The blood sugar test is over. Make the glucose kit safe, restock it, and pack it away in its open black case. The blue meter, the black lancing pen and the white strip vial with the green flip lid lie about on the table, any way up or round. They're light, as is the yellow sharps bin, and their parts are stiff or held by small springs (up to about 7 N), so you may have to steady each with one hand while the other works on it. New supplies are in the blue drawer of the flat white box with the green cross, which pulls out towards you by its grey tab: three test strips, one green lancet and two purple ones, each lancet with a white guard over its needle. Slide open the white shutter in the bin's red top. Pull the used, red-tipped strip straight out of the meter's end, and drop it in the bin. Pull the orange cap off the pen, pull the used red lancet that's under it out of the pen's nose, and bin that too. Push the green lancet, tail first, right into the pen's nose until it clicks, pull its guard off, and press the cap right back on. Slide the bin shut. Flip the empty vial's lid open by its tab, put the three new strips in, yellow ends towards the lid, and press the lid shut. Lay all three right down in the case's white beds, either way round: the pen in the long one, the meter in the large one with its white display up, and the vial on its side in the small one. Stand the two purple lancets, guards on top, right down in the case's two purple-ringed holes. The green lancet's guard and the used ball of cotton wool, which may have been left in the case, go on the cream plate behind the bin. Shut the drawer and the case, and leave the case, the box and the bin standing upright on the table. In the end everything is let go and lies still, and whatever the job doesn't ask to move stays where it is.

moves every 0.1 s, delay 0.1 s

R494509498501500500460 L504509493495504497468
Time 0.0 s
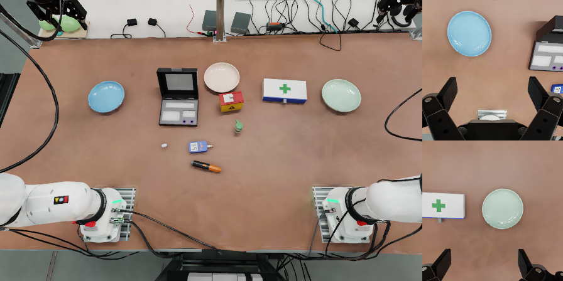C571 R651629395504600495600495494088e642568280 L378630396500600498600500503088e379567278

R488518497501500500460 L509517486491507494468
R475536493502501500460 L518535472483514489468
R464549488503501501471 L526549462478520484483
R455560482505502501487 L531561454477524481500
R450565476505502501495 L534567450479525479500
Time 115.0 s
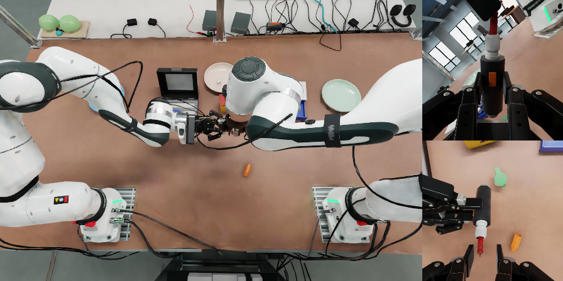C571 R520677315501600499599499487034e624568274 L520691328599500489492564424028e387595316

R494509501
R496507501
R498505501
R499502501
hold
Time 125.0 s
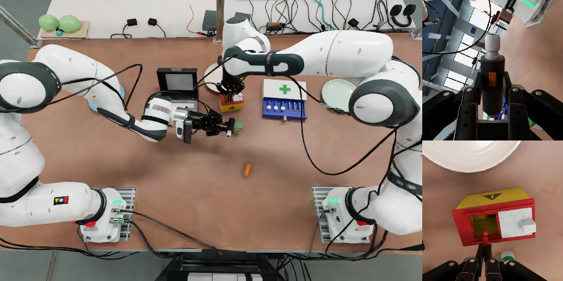C571 R519710372500596474600500499008e605606314 L518690328597501475490593466028e387594315

R499506505 L507503498528510490490
R499506505500500500518 L506504498522508491490
R499506505500500500518 L506504498517507493490
R498506504500500500518 L505505499511505494490
R498505504500500500508 L505505499507504495490
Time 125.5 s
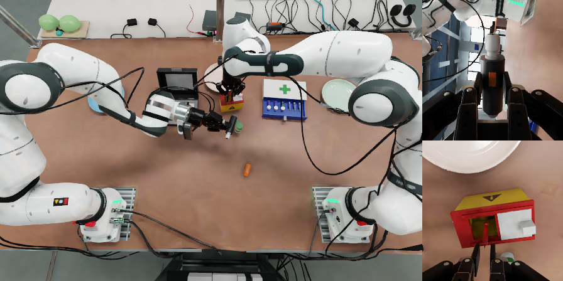C571 R520711372500597474600500499026e605607314 L518690327595502468495599491028e389595315

R497503503 L505506499504503496490
R497500503 L505506498504503497490
R497488502 L505506498503503497490
R498476500 L505506499502502497490
R516470497502500499500 L505505500501501497490
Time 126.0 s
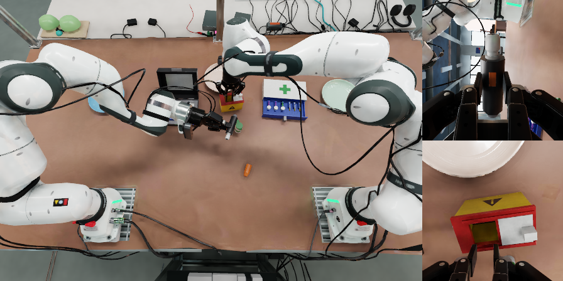C571 R519711374499597475600501498025e606606314 L519690327594502466496600495028e390595316

R535467493505501499500 L503504501
R561480488508502498500 L502503502
R584493483511502497500 L500501502
R599506476513503496500
R607513471513503496500 L499497500
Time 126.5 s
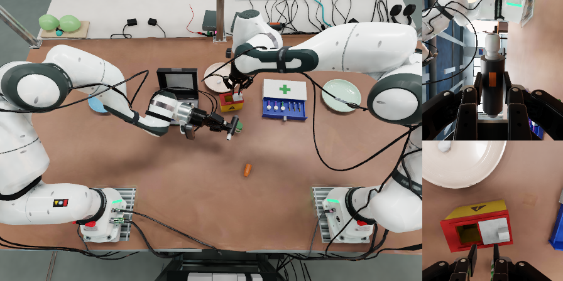C571 R533706378498599485600502496025e614595309 L520692327594499466499600495028e390598318

R608516468514503496500 L498497499
R608515468514503496500 L498497499
R607514470514504497500 L498497499
R606513472514504497500 L498497499
R599513475514504497500 L498497499
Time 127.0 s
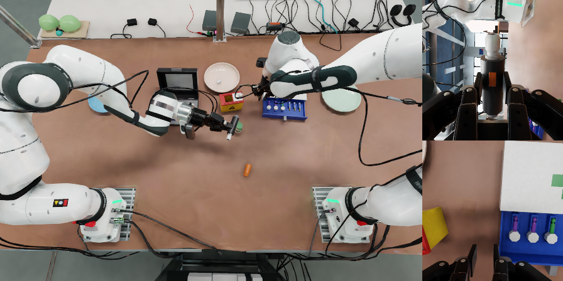C571 R567715374499600502600501493025e627579299 L520692327594499466499600495028e390598318

R591514477513504498500 L498497499
R567520480509504498500 L498497499
R545526484505505499500 L498498499
R525524487503505499500 L498499499
R512522491501505500500 L498500498
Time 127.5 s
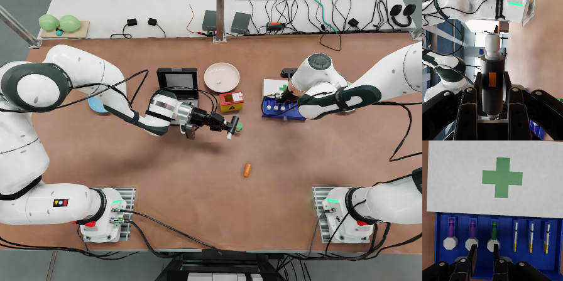C571 R589724371501599513600500493025e632575294 L520691328594499466499600495028e390598318

R506515493500505500500 L498500498
R505509493500505500500 L498500498
R505503495501504500500
R505500497501504500500
R506499497501505500500
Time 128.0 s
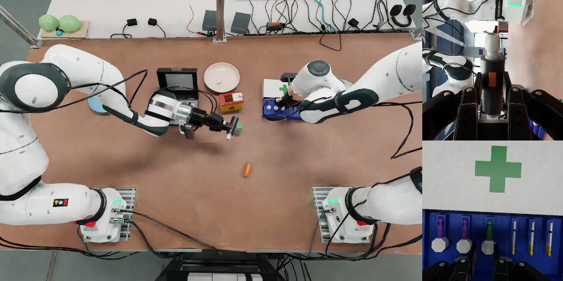C571 R589728370501599513600500493025e632577296 L519691327594500466499600495028e390597317

R506499496501505500500
R506499496500504500500
R504499495
R503499495
R503498495
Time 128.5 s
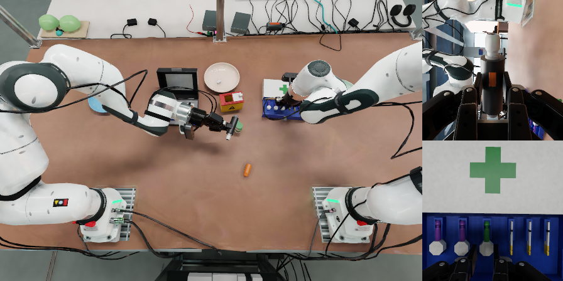C571 R590728370501599513599500489025e632577296 L519691327594500466499600495028e390597317

R502497496
R502497498
R502496499
R501496500
R501497500
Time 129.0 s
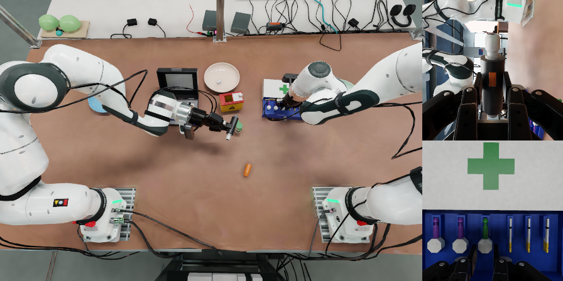C571 R591728369501599513599500489025e632577296 L519691327594500466499600495028e390597317

R501498499
hold
hold
hold
hold
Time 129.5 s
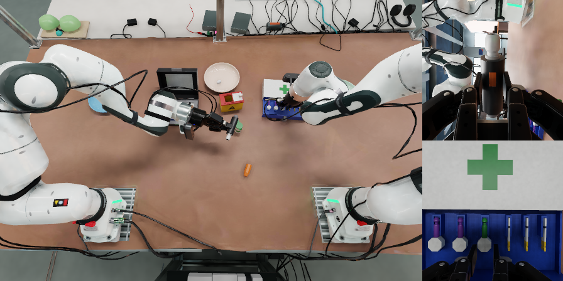C571 R591727369501599514599500489025e632576295 L519691327594500466498600495028e390597317

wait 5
R498502502
R497503504
R497503504
R497503504
R497503504
R497503504
R497503504
R498504504
R498504503
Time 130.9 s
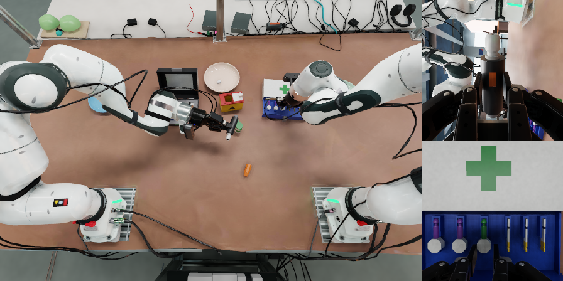C571 R591727369501599514599500488025e632576296 L519691327594500466499600495028e390597317

R498504502
R498503501
R499502501
hold
hold
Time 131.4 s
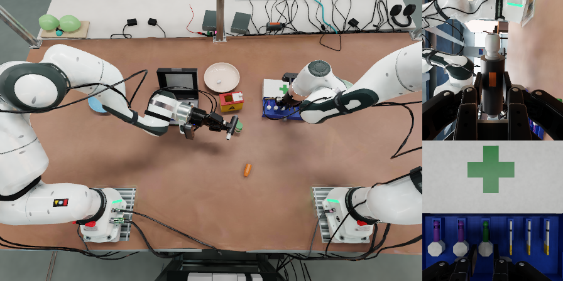C571 R590729370501599513599501488025e632577297 L519691327594500466499600495028e390597317

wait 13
R501501500
R500503500
R500506501
R501509501
R501511501
R501514501
R501513502
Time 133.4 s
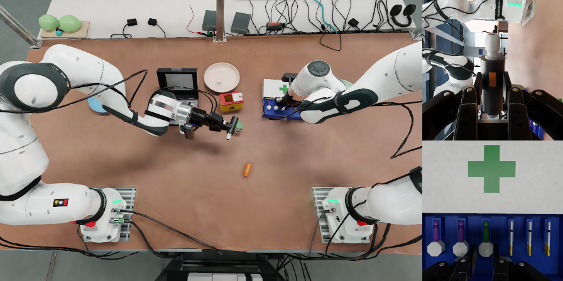C571 R591730369501599512599500489025e632578297 L519691327594500466498600495028e390597317

R500511503
R499509504
R499507505
R499507505
R499506505
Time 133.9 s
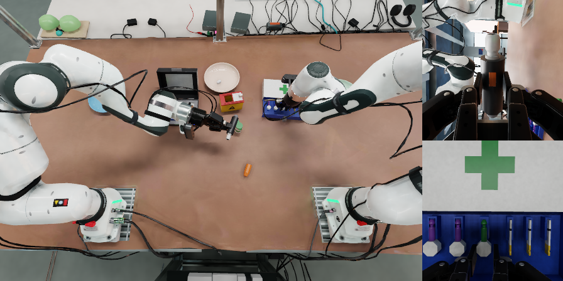C571 R591731369501599512599500489025e631578298 L519691327594500466498600495028e390597317

R499505504
R499503502
R499501501
hold
hold
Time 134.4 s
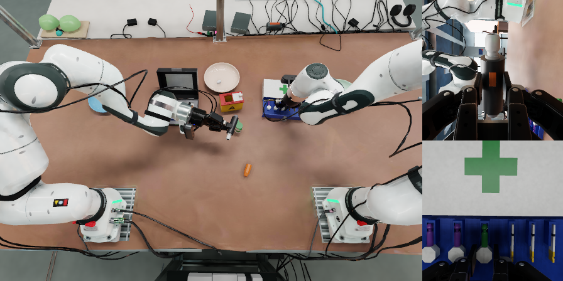C571 R591733370501599513599501489025e631579300 L519691327594500466498600495028e390597317

R500498500
hold
R501498499
R501498499
R501498499
R501498499
R501498499
R501498499
R501498499
R501498499
R501498499
R501499499
R501499499
R501499499
R501499499500500499474
R501499499500500499474
R501499498500500499475
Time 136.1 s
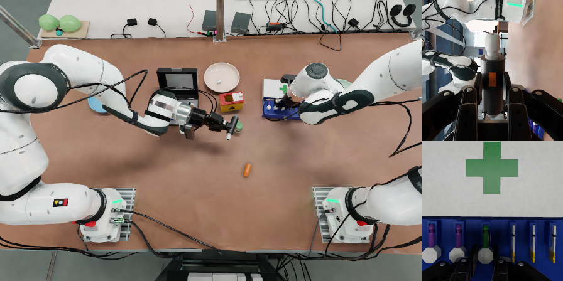C571 R590732371501599513599501489020e631579300 L520691327594500466498600495028e390597317

R501500498500500499480
R501500498500500499480
R501500499500500500480
hold
hold
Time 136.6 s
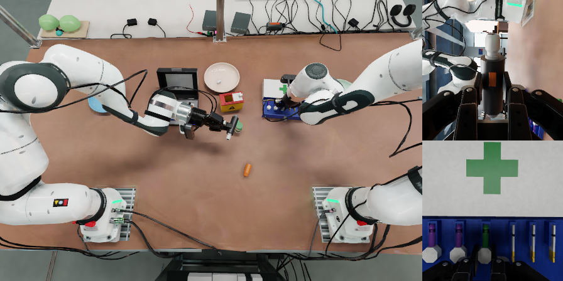C571 R591732371501599514599500489020e631578298 L520691327594500466498600495028e390597317

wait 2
R500493497
R500485495
R498469488
R495454481
R484449459499502501490
R477449439499503501490
R470454423498503501490
